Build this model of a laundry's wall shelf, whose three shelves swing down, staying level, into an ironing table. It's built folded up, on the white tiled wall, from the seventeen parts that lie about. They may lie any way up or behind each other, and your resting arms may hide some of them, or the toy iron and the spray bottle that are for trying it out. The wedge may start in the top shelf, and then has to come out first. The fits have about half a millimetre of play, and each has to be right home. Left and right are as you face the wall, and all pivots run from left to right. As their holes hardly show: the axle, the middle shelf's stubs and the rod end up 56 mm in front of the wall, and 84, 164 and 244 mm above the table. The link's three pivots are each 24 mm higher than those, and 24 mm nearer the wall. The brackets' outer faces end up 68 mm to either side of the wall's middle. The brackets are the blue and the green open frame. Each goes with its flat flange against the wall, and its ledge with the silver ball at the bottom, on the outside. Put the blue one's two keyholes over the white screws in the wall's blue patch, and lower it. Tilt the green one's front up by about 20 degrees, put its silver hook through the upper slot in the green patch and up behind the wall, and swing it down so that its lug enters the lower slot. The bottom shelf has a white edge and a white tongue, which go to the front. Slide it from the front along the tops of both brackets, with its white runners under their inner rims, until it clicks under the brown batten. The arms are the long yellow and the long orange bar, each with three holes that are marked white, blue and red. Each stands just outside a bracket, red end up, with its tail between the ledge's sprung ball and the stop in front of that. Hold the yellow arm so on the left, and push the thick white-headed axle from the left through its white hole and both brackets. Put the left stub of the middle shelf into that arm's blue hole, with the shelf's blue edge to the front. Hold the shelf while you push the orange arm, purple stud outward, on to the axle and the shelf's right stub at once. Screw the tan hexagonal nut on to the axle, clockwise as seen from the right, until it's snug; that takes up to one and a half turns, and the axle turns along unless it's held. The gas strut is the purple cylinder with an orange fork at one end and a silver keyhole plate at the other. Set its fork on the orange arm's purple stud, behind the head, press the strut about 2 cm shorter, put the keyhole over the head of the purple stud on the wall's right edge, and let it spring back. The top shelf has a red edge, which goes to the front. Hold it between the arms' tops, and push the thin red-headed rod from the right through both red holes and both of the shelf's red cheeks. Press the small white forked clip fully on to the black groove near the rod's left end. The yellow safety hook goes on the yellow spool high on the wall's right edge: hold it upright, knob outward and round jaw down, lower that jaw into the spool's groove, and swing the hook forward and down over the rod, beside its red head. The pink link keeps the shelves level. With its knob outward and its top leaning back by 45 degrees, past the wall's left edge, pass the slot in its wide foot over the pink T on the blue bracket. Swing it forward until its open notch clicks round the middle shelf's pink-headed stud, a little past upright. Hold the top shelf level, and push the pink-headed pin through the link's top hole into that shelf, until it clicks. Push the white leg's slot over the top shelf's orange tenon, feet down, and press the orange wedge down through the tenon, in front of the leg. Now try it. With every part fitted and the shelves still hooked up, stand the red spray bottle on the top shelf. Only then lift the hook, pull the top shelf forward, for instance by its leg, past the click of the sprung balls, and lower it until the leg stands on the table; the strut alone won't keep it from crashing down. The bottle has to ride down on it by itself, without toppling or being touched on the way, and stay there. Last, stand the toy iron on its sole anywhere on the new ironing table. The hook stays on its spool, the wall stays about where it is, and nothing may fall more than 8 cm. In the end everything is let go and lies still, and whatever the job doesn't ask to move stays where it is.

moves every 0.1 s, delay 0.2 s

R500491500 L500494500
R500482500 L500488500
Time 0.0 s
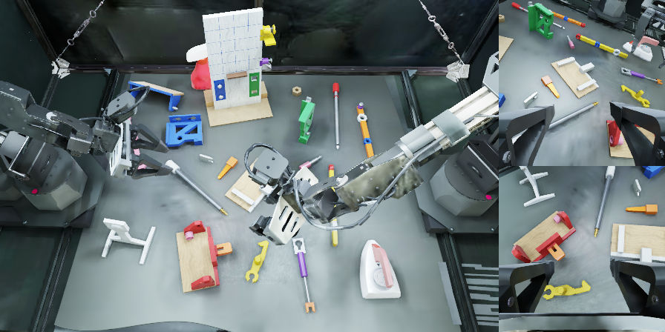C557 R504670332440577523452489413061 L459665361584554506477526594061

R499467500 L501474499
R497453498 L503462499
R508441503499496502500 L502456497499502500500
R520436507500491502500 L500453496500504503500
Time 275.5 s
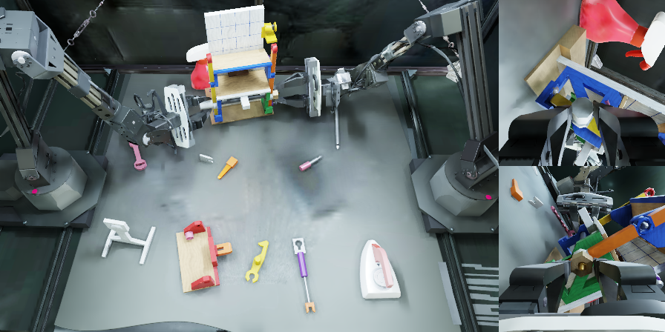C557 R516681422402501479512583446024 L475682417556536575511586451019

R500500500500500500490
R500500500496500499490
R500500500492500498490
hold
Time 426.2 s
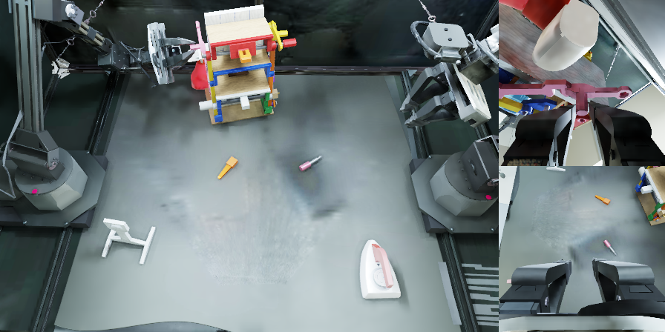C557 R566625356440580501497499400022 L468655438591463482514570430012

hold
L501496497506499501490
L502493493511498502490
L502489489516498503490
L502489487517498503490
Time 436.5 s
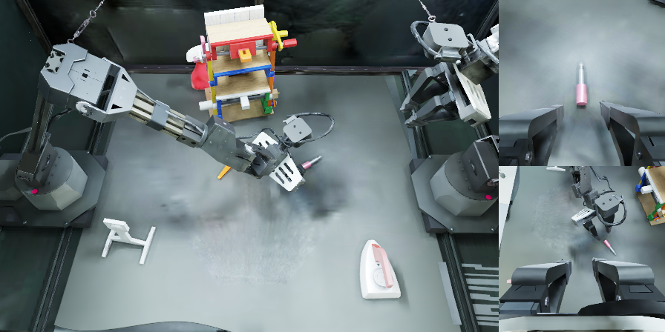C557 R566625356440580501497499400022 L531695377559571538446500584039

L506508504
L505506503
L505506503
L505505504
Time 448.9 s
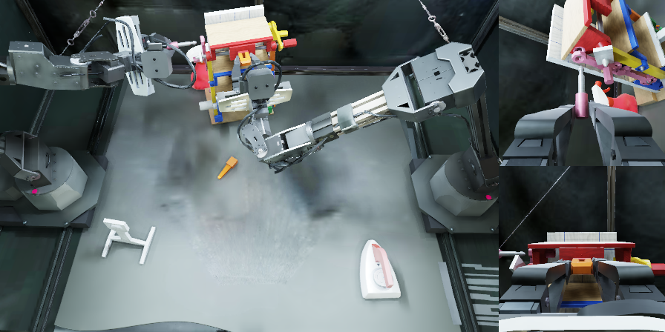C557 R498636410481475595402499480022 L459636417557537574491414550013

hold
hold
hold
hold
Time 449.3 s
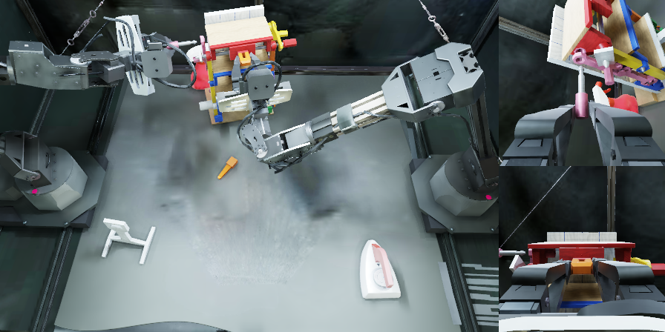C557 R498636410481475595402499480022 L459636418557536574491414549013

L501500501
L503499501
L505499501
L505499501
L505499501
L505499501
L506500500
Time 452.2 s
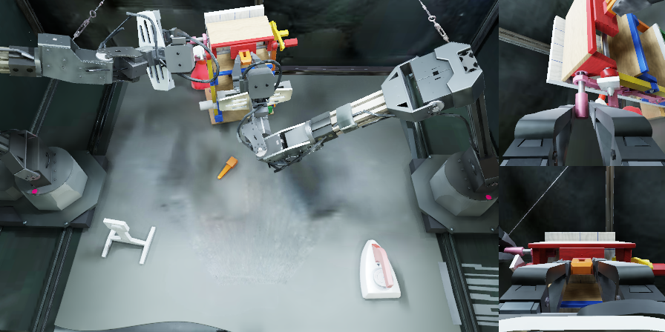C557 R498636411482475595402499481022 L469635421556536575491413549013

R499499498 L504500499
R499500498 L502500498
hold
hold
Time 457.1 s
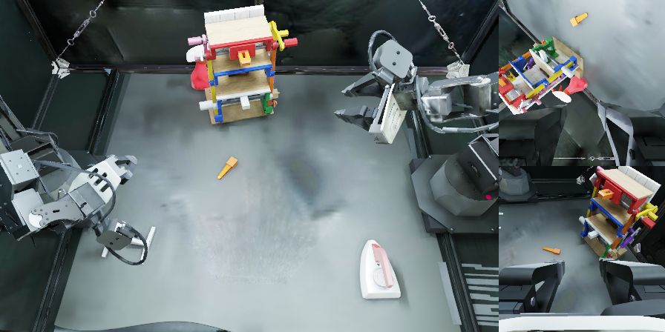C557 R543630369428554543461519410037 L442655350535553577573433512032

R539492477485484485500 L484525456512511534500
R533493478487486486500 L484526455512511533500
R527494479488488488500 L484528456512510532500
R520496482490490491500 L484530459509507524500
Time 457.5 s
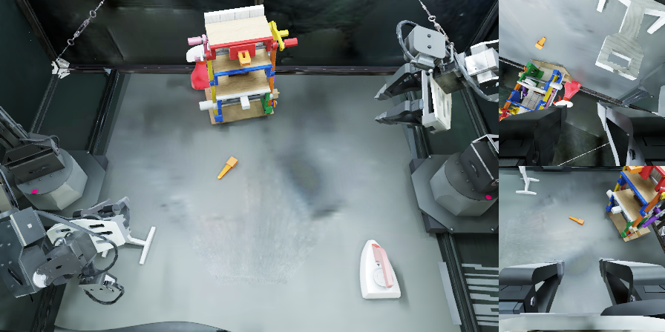C557 R558627362433572518484510402037 L437664335523553582595468493032

R515497485492492493500 L485531463506505517500
R506499490494496495500 L488530477503503510500
R499501494497499497500 L491528490501502505500
R495501496 L496520503
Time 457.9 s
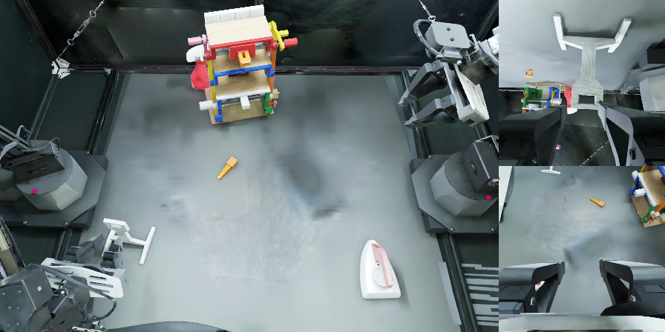C557 R567625357439579504496502400037 L432676322516549586599496484032

R494501496 L499513511
R494502496 L499506511
R494501496 L499501507
R495501497 L499498505
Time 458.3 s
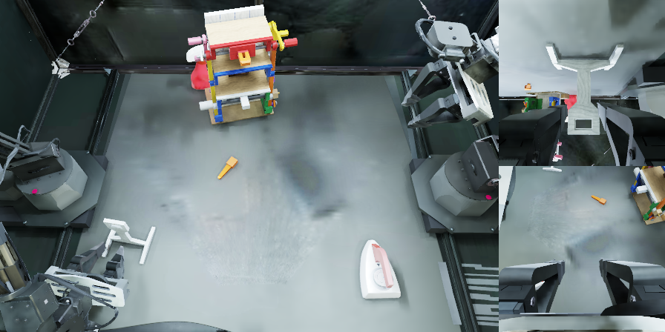C557 R568625357440580503496501400037 L431683321516550585598499483032

R497501498 L499497505
R498501498 L499497504
L499498503
L499498502
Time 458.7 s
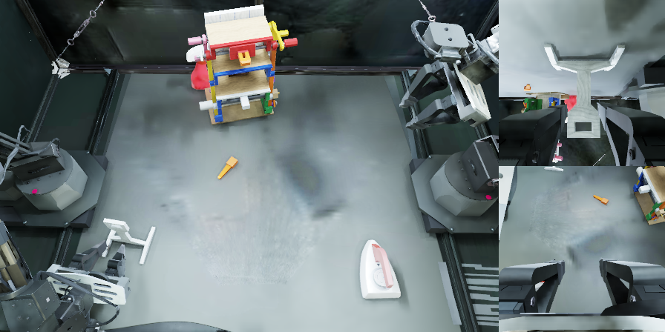C557 R567625356440580502496500400037 L431684322516550585598499483032

L500497501
L500497500
hold
hold
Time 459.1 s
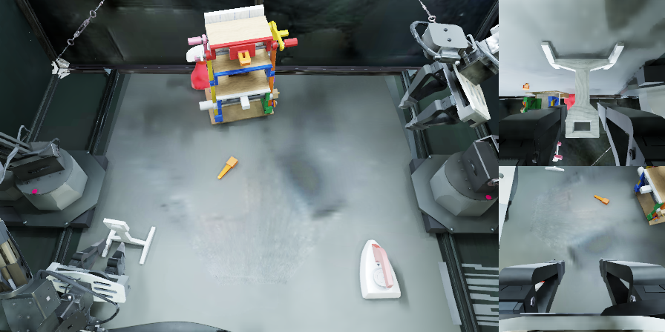C557 R566625356440580502496500400037 L431683323515549586598499483032

hold
hold
L501505507500501500513
L502509513500501500513
L503508514500500500508
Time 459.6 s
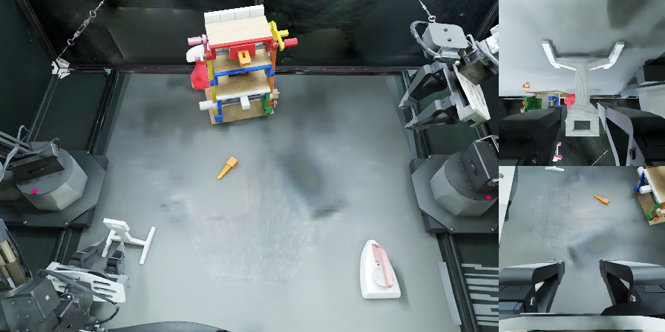C557 R566625356440580502496500400037 L431683323516549586598499483035

L503508512
L502507511
L502506510
L501505508
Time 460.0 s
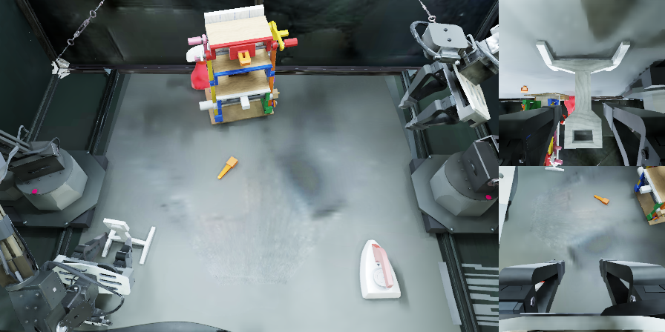C557 R566625356440580502496500400037 L432686328516550585598500482045

L501505508
L501505507
L501505508
L501504506
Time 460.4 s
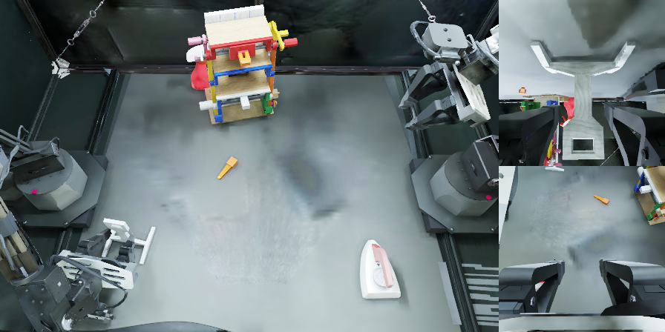C557 R566625356440580502496500400037 L433688330516550585598500482045

L501502504
L500501502
hold
hold
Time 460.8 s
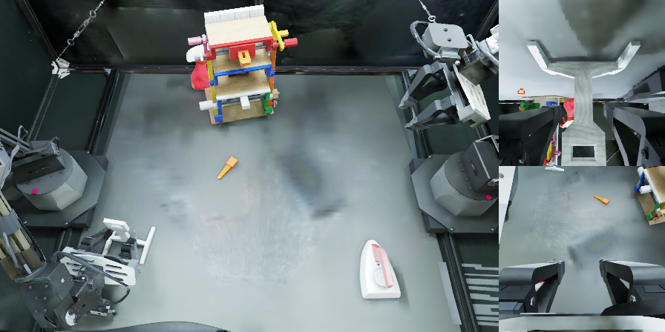C557 R566625356440580502496500400037 L433689332516550585598500482045

hold
L500501501500500500460
L500501500500500500460
L500500500500500500468
L500500500500500500482
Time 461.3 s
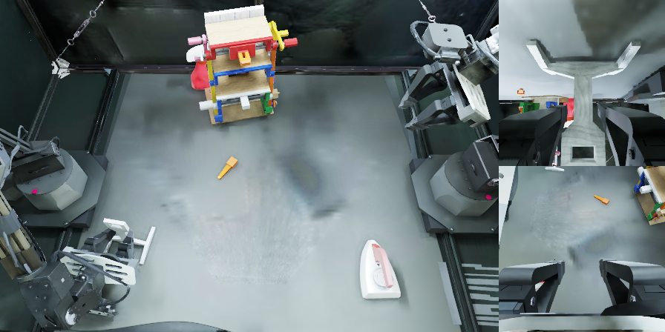C557 R566625356440580502496500400037 L433689332516550585598499482025

L500500500500500500482
L500500500500500500482
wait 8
L500492500
L500483500
L502470501
L504462503501499500490
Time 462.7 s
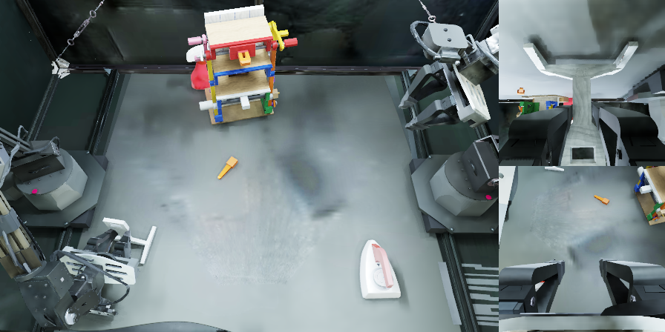C557 R566625356440580502496500400037 L433687332516550585598499482019

L519459513501496500490
L534458521500493500490
L547462529499491500490
L552466533499492499490
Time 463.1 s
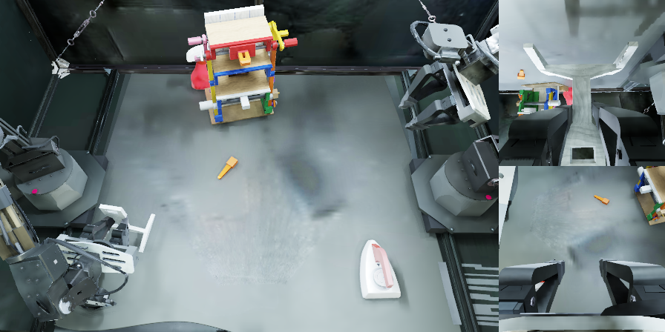C557 R566625356440580502496500400037 L436675336513549586599500485019

L555471536499492499490
L556473536499493498490
L556475538500493498490
L556477538500493499490
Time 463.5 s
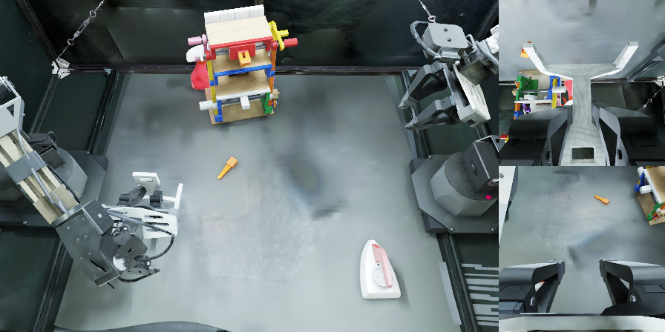C557 R566625356440580502496500400037 L454664348504549587600501495019

L556481539501493499490
L556482541501493499490
L555484543500493499490
L555484545500493499490
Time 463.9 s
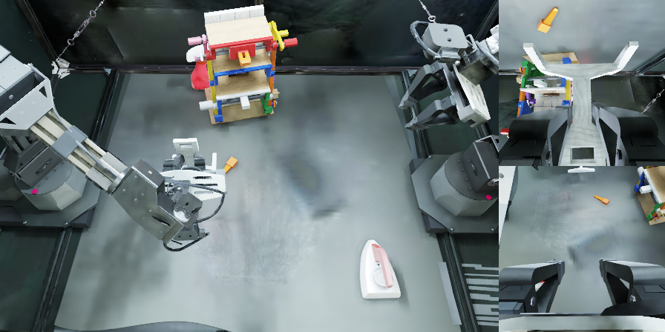C557 R566625356440580502496500400037 L473657362496550587600500505019

L552485547500493499490
L549485549501493499490
L540487546501494499490
L531489542501495499490
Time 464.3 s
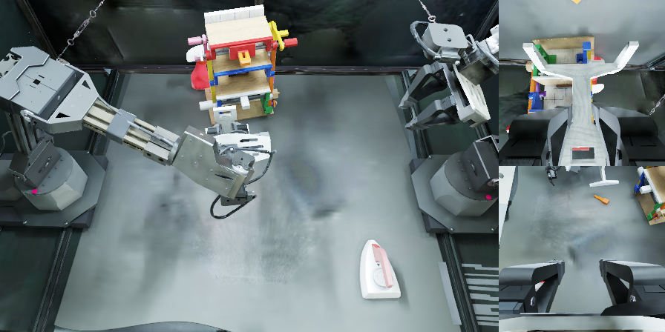C557 R566625356440580502496500400037 L491653378488550586599501514019

L519492536501496499490
L511493531500497498490
L505495525
L502496521
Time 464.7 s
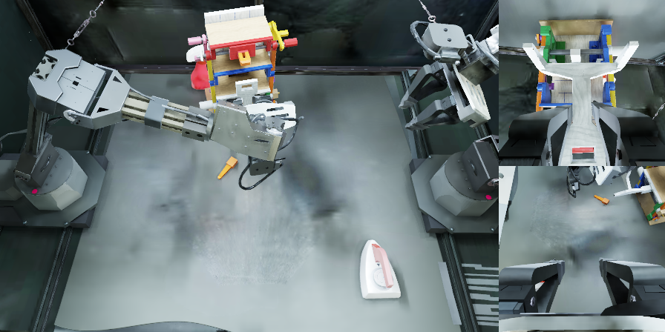C557 R566625356440580502496500400037 L500650392482550585598501521019

L502496512
L501495505
L502493501
L502493500
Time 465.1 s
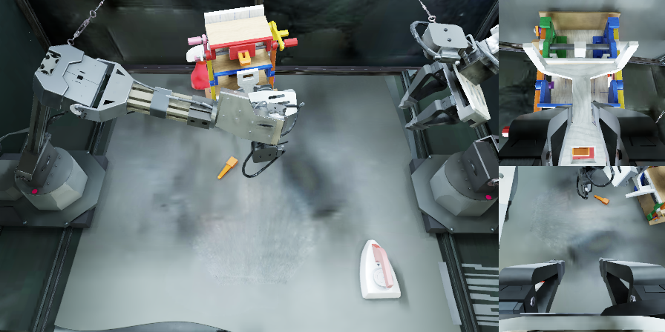C557 R566625356440580502496500400037 L500651399481550584598500522019

L502493500
L502493500
L501493500
L501494499
L501496499
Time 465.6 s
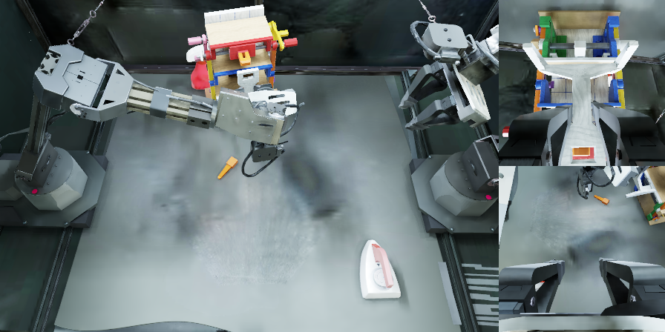C557 R566625356440580502496500400037 L500651399481550585598500522019

L501498500
L501498500
L501498500
hold
hold
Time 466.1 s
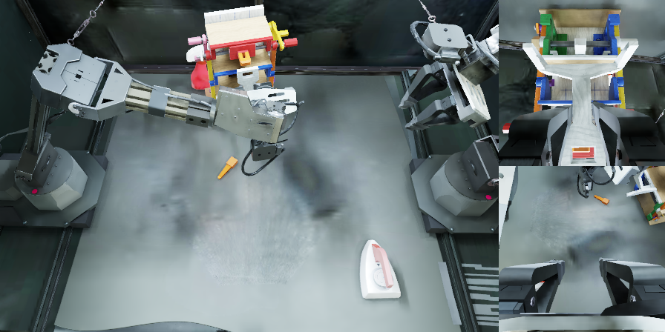C557 R566625356440580502496500400037 L500650399482550585598500521019

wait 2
L499500503501500501490
L499500506
L498500508
L497501508500499502490
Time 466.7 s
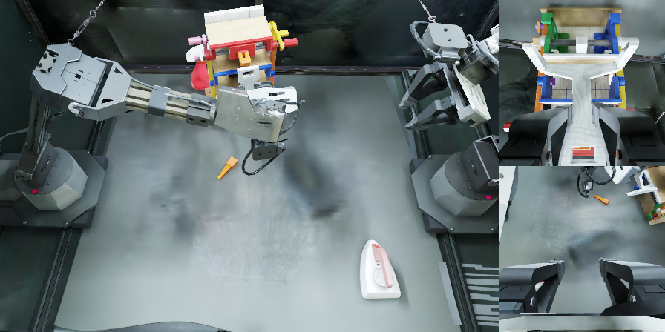C557 R566625356440580502496500400037 L501649399482550585598499521019

L496501509
L496501509501499502490
L497501509
L497501507
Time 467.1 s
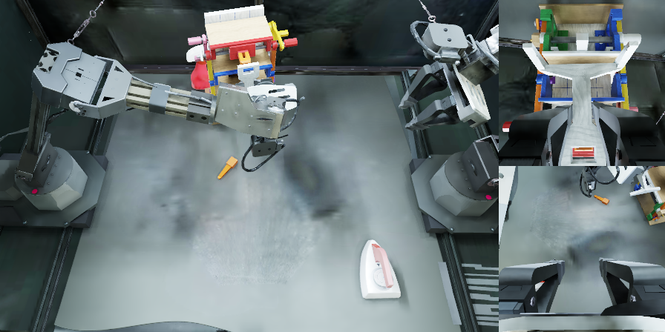C557 R566625356440580502496500400037 L501649401482549585598500521019

L497503504
L497503502
L497503502
L497503502
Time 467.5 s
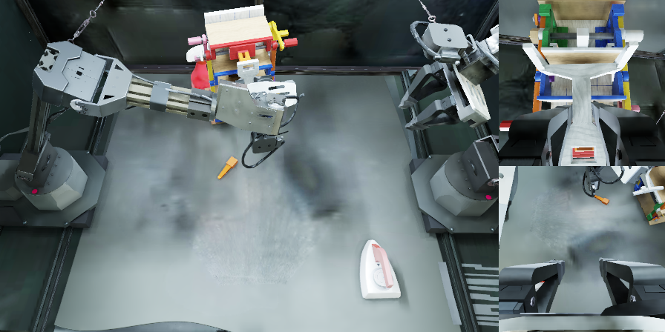C557 R566625356440580502496500400037 L500649403481549585598500521019

L497503502
L498502501
L498501501
hold
hold
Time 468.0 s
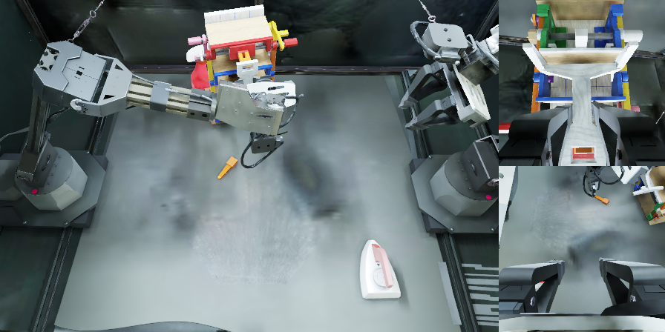C557 R566625356440580502496500400037 L500649403481548585598501522019

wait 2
L499500502
L499500504500500501490
L499500504
L499501505499500501490
L499500505
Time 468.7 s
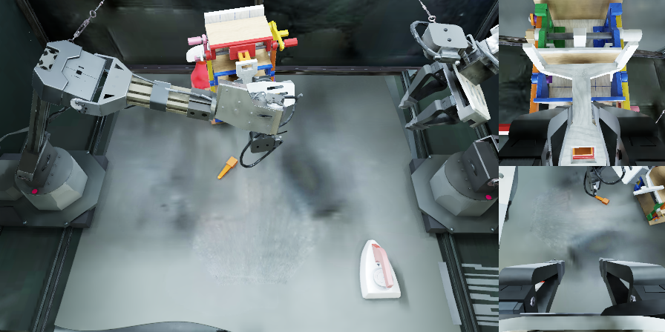C557 R566625356440580502496500400037 L499649404480548585598502522019

L499500504
L499500504
L499500503
L499500504
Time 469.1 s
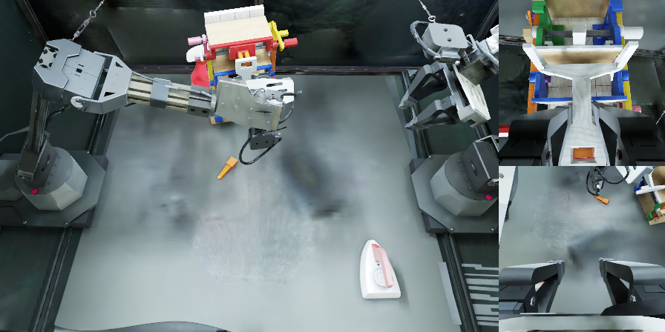C557 R566625356440580502496500400037 L499649406480549585598502522019

L499501505
L500501503
hold
hold
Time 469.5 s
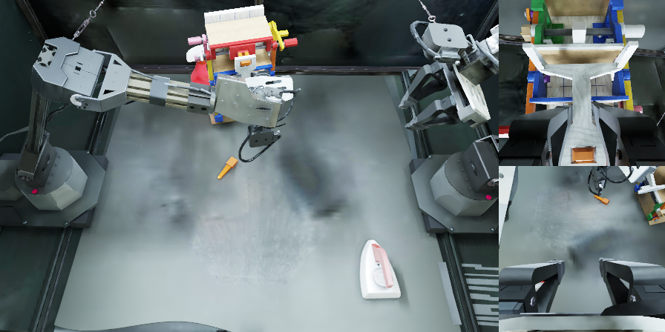C557 R566625356440580502496500400037 L499649408480549585597502522019

hold
L500500502
L499500505
L498500507
L497500509
L498499508
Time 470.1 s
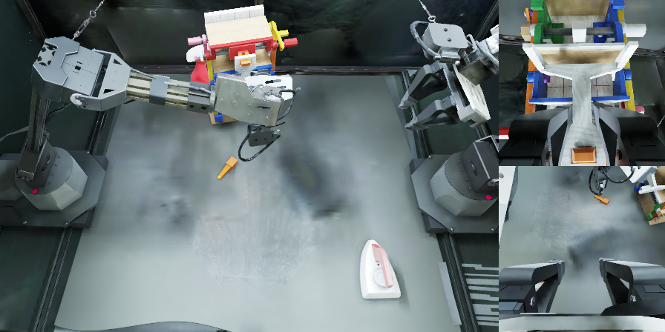C557 R566625356440580502496500400037 L499650409480549585598503522019

L498500507
L498499507
L498500508
L498499508
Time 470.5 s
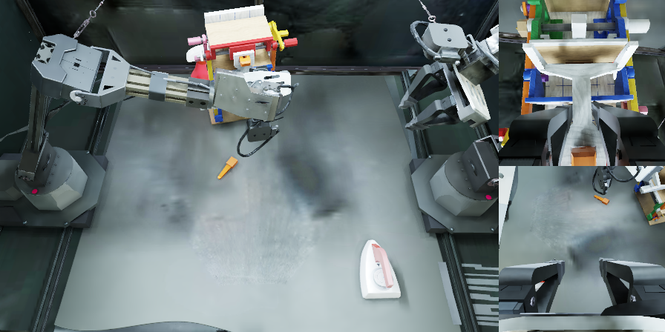C557 R566625356440580502496500400037 L498650411480549585598503522019

L498500508
L499500505
L499499502
hold
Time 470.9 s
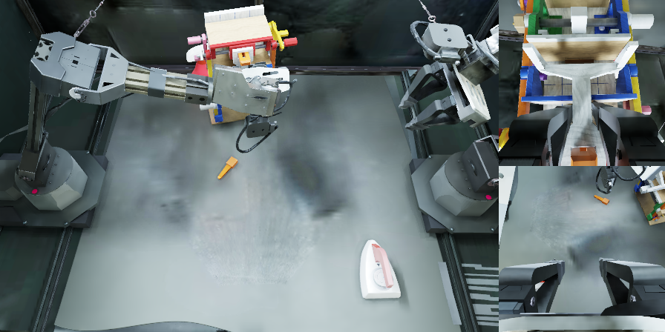C557 R566625356440580502496500400037 L497649414480549585598502522019

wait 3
L500500501500499500514
L499500501500499500513
L500501501500500500510
hold
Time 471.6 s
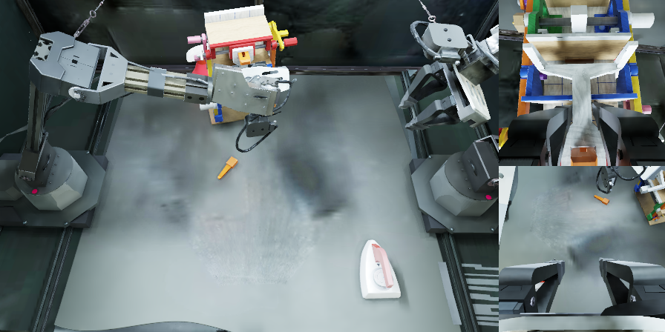C557 R566625356440580502496500400037 L497649414480549585598502522025

L502501499
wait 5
L502496492
L504492485
L507487474499501500500
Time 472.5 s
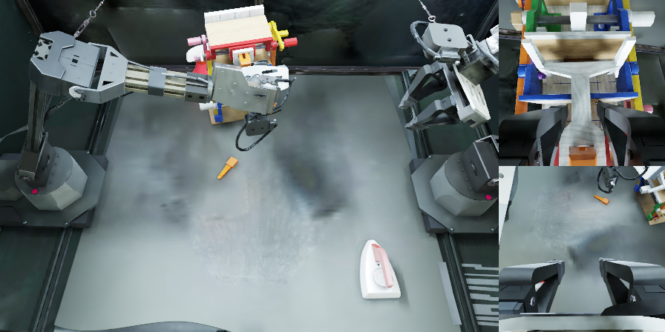C557 R566625356440580502496500400037 L497649415479549585597503522030

L510484465497503500500
L507491458489508502500
L503498455482513502500
L496507456477517502500
